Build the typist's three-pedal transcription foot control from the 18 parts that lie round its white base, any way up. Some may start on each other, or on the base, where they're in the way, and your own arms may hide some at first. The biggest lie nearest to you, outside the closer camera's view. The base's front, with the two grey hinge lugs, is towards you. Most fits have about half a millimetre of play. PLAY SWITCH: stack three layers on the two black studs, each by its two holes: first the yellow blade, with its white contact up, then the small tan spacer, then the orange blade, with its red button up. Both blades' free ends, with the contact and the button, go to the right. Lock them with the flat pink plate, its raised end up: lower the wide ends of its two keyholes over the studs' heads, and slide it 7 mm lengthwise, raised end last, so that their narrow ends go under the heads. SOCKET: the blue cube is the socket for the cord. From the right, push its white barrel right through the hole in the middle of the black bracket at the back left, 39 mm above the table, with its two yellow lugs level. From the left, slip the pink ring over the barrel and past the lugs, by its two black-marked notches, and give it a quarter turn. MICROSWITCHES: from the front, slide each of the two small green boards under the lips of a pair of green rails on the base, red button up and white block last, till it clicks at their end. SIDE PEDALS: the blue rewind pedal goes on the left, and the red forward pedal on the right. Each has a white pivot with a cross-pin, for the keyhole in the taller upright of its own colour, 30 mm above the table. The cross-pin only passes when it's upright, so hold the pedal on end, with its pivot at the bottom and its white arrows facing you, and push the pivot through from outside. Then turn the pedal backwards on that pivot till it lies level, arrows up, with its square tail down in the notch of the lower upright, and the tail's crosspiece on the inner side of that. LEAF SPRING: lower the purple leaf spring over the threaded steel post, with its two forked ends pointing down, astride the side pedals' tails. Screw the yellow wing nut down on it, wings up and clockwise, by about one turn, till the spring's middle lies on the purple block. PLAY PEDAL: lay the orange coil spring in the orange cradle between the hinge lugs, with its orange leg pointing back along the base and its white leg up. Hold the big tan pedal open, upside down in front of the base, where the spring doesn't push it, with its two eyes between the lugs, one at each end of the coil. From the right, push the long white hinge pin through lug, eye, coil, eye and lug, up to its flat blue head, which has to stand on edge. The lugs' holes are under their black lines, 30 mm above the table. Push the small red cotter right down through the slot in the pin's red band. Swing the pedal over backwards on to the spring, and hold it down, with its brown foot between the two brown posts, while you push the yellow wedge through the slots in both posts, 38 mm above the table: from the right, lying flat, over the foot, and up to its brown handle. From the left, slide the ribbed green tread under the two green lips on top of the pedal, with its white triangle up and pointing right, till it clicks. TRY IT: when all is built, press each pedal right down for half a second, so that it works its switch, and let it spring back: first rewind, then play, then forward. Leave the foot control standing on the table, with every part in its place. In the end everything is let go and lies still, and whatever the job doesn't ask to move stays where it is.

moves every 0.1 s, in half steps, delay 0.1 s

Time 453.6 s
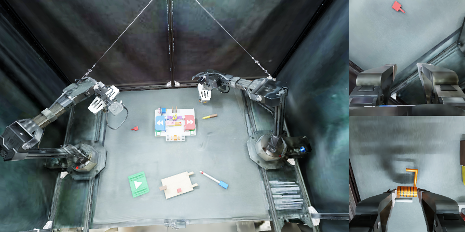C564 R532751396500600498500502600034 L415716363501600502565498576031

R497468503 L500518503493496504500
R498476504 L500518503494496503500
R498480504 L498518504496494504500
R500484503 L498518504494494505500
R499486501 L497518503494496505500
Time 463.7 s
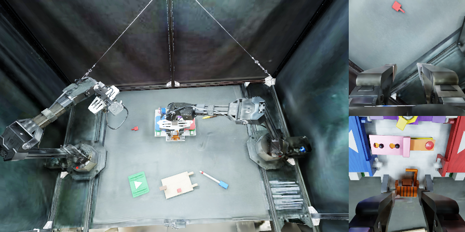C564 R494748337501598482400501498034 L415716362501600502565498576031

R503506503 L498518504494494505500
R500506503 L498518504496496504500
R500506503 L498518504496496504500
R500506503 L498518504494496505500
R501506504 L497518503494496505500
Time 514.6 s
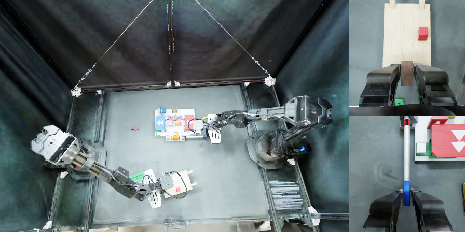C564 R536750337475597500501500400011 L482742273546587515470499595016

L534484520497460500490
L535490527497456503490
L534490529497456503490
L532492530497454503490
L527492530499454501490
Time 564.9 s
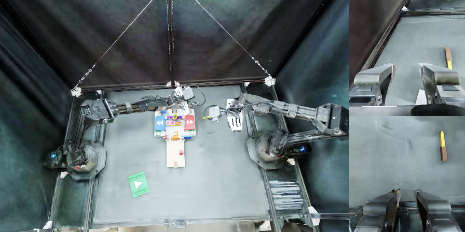C564 R561722342500600500499500400021 L526736387578549539466480592035

L569480487484504509500
L561492467481508512500
L559502455478512514500
L549500456481512512500
L538506455484512509500
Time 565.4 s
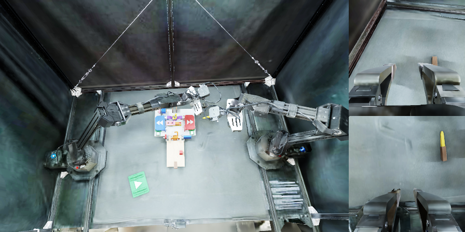C564 R561722342500600500499500400021 L539739382572563527471492595035

L526510460487510506500
L522512464490510507500
L520504469493508504500
L515500478496506501500
L512496484
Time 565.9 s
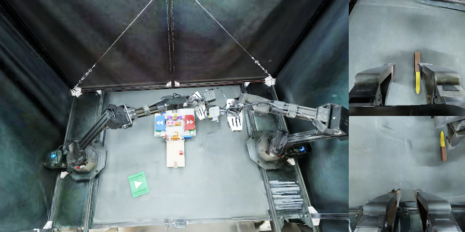C564 R561722342500600500499500400021 L543746374568571516477500597035

L511494488
L512490492
L510492493
L509494492
L509492492
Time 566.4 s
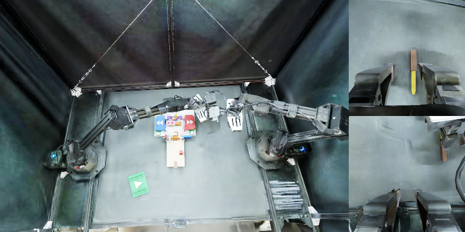C564 R561722342500600500499500400021 L544750373568572515477501597035

L506494492
L505492493
L503488495
L503484497
L503484497
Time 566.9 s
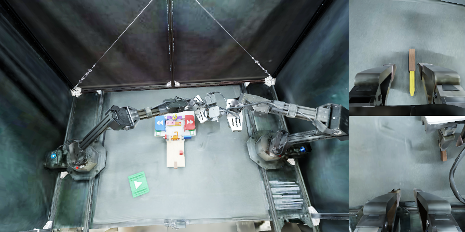C564 R561722342500600500499500400021 L545751372569571515477501597035

L504482496
L504482496
L504482496
L504482496
L504482496
L504482499
L504484499
L503484500
L503482500
L503484500
L503484500
L503484500
L503484500
L503484500
L503482500
L503484500
L503484500
L503484500
L503484500
L504480502
L503484500
L506480497
L509476495503502497500
L509474492
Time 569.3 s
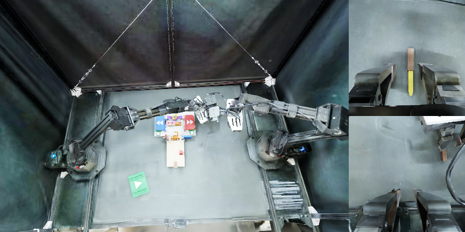C564 R561722342500600500499500400021 L545751371568571515478501598035

L509480495
L506488497
L504492502
L501500501
L497508500499500501500
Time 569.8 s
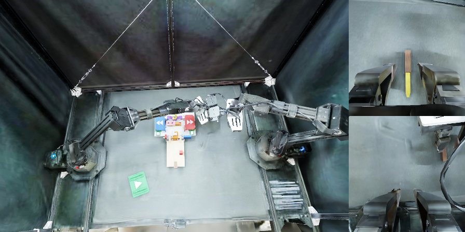C564 R561722342500600500499500400021 L546751370569571515479500598035

L497510500
L497512497
L497516500
L497520500
L497522500
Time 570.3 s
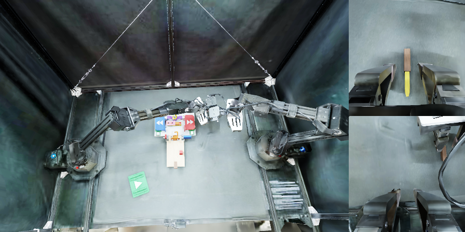C564 R561722342500600500499500400021 L545752370569571515479500598035

L497518500500500503500
L499518501
L499520501
L500516500
L501510501
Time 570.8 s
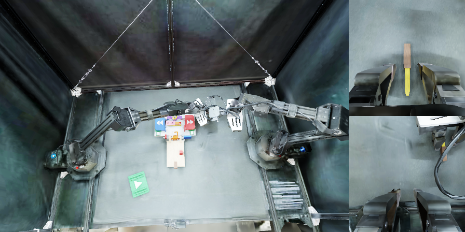C564 R561722342500600500499500400021 L545756370568572514479500598035

L501510499
L501510501
L501506501
L501506499
hold
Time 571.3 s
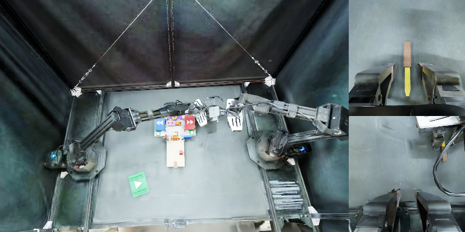C564 R561722342500600500499500400021 L545757370568572514479500598035

L501500501
L503496503500498497500
L503496503
L503494503
hold
hold
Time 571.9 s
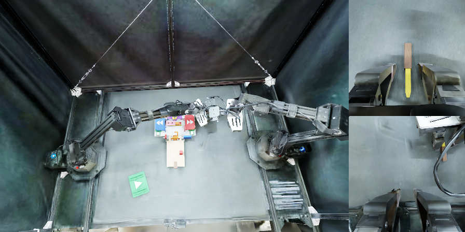C564 R561722342500600500499500400021 L545757370569571515479500598035

hold
hold
L501496499
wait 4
L500498500500500500465
L500498500500500500465
L500498500500500500479
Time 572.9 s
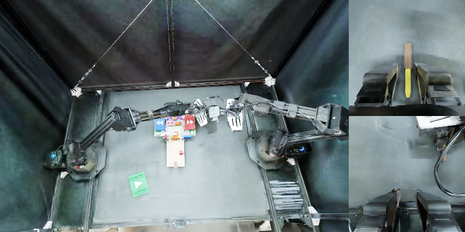C564 R561722342500600500499500400021 L545757370569571515478500598016

L500500500500500500489
L500498500500500500489
L500498500500500500489
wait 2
L500492500
L501488499
L500480500
L501468501
